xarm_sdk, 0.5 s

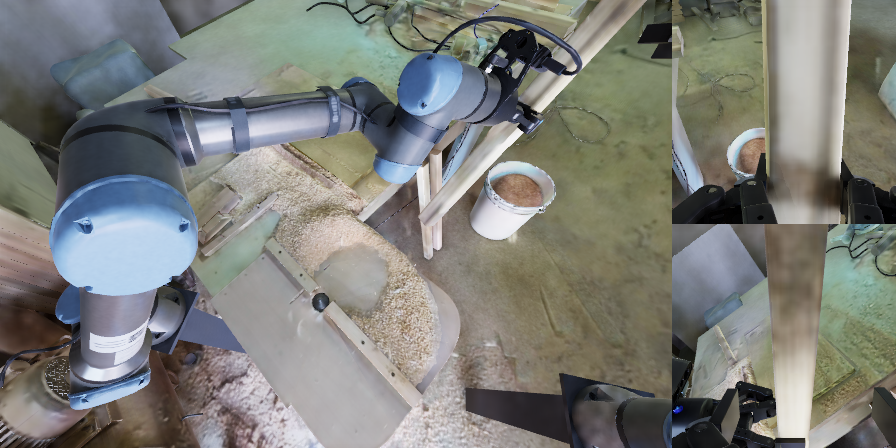R 487 -380 463, 60 72 -34, 53 -68 -50, 87. L 497 -278 334, 53 -68 -50, -79 -62 0, 42. Camera -21 -56 716, 47 21 -86, 22 -97 -11
right.set_servo_cartesian([487.3, -380.0, 462.6, -124.2, -52.9, -11.5])
right.set_gripper_position(844)
left.set_servo_cartesian([497.1, -278.2, 334.3, -179.9, -60.1, -52.1])
left.set_gripper_position(408)

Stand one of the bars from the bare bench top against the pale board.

right.set_servo_cartesian([501.1, -364.8, 455.9, -124.3, -52.8, -11.4])
right.set_gripper_position(847)
left.set_servo_cartesian([497.3, -278.6, 332.3, -179.9, -60.0, -52.2])
left.set_gripper_position(190)
